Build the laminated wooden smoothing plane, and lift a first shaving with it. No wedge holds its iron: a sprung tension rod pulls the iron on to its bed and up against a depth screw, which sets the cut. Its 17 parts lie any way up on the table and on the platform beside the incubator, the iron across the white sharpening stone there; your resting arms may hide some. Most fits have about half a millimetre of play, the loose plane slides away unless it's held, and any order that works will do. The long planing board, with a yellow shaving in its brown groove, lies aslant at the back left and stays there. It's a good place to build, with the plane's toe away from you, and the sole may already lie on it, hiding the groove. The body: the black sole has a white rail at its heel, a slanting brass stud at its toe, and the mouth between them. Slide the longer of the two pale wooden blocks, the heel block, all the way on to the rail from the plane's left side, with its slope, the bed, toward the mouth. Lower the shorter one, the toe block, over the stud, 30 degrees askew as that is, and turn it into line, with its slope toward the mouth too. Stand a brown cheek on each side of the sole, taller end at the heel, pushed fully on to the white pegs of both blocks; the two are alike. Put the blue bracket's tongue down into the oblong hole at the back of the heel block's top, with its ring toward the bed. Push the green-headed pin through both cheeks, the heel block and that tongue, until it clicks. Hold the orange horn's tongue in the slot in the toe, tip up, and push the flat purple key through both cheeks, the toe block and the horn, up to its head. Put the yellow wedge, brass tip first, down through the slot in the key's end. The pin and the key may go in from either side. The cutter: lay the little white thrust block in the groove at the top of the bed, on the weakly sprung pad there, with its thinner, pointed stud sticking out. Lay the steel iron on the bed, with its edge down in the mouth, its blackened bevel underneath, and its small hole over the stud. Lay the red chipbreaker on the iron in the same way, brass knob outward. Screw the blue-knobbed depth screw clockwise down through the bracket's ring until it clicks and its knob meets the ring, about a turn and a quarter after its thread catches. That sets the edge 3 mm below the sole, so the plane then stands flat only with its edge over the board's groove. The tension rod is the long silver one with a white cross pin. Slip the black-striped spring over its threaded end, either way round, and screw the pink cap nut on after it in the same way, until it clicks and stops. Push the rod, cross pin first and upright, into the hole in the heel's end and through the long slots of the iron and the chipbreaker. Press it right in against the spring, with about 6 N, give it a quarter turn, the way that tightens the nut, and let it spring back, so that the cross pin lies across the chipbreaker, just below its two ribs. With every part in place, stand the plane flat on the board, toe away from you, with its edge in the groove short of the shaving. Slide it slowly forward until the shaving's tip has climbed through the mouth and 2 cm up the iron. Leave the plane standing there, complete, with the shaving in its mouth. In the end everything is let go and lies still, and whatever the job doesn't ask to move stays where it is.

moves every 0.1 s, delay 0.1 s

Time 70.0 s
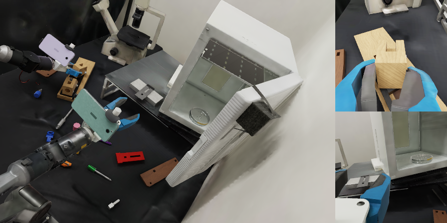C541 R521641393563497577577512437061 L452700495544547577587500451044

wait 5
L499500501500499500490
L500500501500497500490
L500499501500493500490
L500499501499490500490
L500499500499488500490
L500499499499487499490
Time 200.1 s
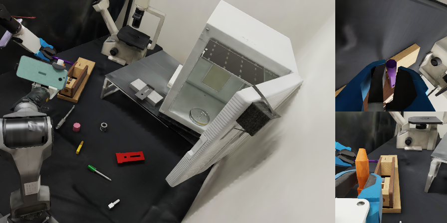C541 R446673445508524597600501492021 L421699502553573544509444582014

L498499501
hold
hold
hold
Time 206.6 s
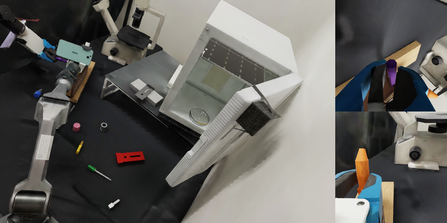C541 R453691517505519598600500495021 L424698502553573544509444582014

R506491501
R506491501
R506491501
R506492501
R505492501
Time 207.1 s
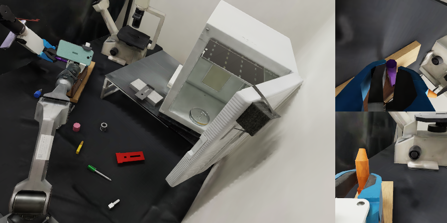C541 R454691517506519598600500494021 L424698502553573544509444582014

R503493501
R500493501
R499494500
R499495500
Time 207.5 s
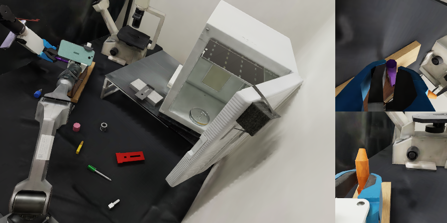C541 R455690517506518598600501493021 L424698502553573544509444582014

R499497500
hold
R499502500
R499502500
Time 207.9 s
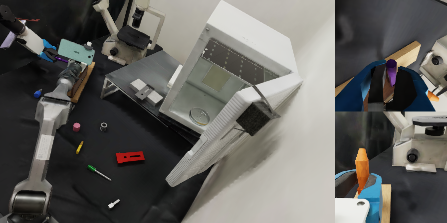C541 R455689518506518598600500494021 L424698502553573544509444582014

R499502500
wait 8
R500501500500500499490
R502501499
hold
hold
R502502499
R502502499
R502501499
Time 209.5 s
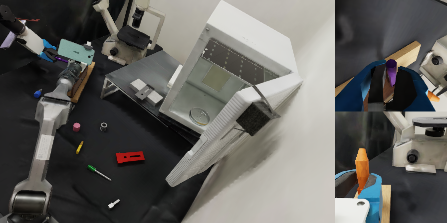C541 R455689517506518598600500494021 L424698502553573544509444582014

hold
R502498500
R502497500
R502497500
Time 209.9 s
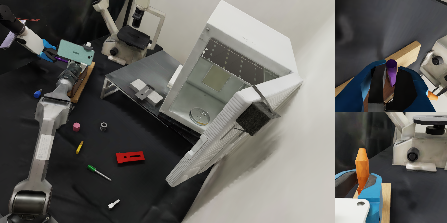C541 R455690517506518598600500494021 L424698502553573544509444582014

R502498500
R501499500
hold
hold
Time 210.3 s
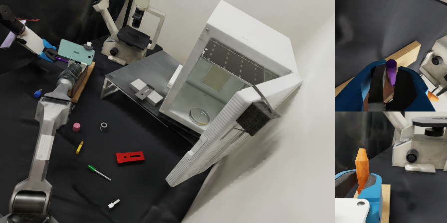C541 R455689517506518598600500494021 L424698502553573544509444582014

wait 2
R500500499
R500500497
R499500495
R499499494
R499499494
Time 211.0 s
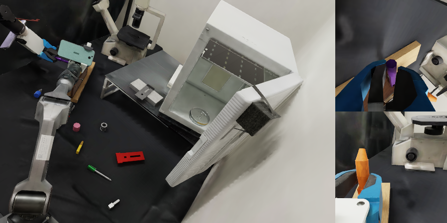C541 R456690516507518598600500493021 L424698502553573544509444582014

R498499494
R498499494
R497500493
R497500493
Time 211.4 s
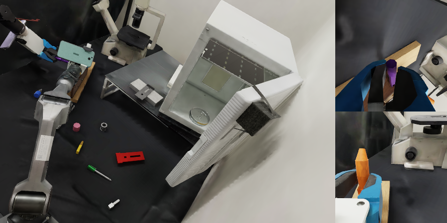C541 R456690514507518598600500493021 L424698502553573544509444582014

R497500493
R497500493
R497501493
R497501493
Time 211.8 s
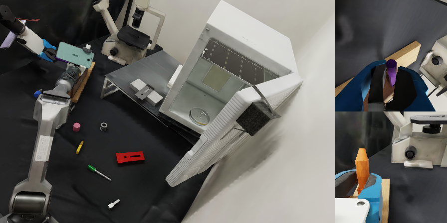C541 R456690511507518598600500493021 L424698502553573544509444582014

R497502494
R497502494
R497502495
R497502496
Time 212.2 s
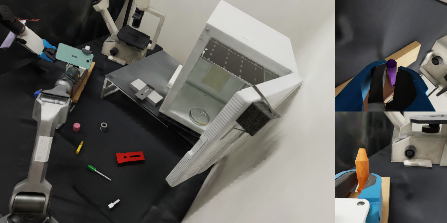C541 R456690509507518598600500493021 L424698502553573544509444582014

R497502498
R496502498
R496502499
R496503499
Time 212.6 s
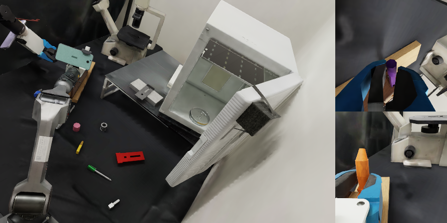C541 R456690509507517598600500493021 L424699502553573544509444582014

R496502499
R497502499
R498502499
R498502499
R499502499
R499502500
R499502500
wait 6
L501499500500501500508
L503499500
L505499499
L507499499499501500500
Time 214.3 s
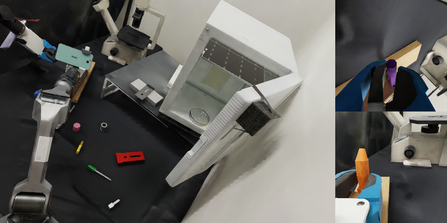C541 R456690509507517598600500493021 L424699502553573543509444583014

L508499499
L509499498
L509498498
L509498498
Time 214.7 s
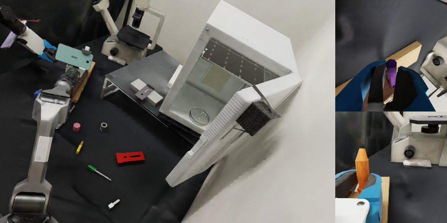C541 R456690509507517598600500493021 L425699502552574543509445583015

L508498498
L508498497
L508498497
L508498497
L508498497
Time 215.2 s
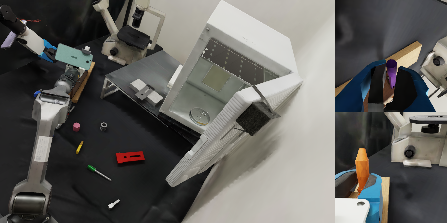C541 R456690509507517598600499493021 L425699502552574543510445583015

L507499497
L506499497
L505499497
L505499497
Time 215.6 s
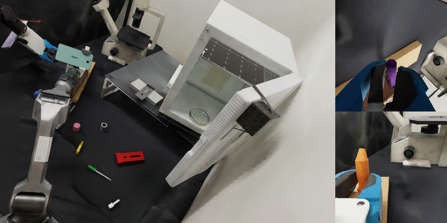C541 R457690509507517598600499493021 L426699503552574543510445583015

L504499497
L504499498
L504499498
L504499498
L503499498
R498500500 L502499498
R498500500 L502499498
R498501500 L502499498
R498500500 L501500498
R498500500 L501500498
R498500500
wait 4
L500500499
L501500499
L504500499
L507500499500501500500
L509500499
L512500498
